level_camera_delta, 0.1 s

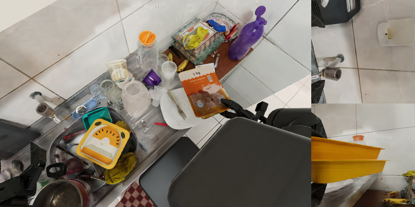R 296 715 250, -82 0 58, -1 100 -1, 71. L -417 483 37, -41 26 87, 91 -1 42, 95. Camera 925, 0 95 32, 100 0 0

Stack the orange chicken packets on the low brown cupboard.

R543518551501521499459
